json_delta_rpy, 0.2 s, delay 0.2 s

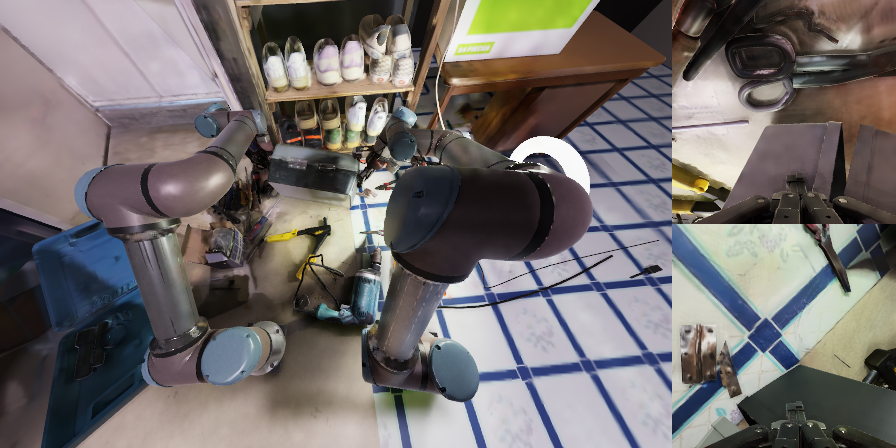R 620 -62 122, -17 41 -90, -78 50 38, 0. L 683 327 118, -31 -59 -74, 90 -43 -4, 0. Camera 77 -3 770, 47 5 -88, 5 -100 -3

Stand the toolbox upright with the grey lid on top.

{"right": {"position": {"x": 6.3, "y": -3.1, "z": 2.5}, "rotation": {"roll": -0.9, "pitch": -5.3, "yaw": 0.9}}, "left": {"position": {"x": 1.2, "y": -2.5, "z": 2.1}, "rotation": {"roll": -0.8, "pitch": -5.0, "yaw": 1.0}}}
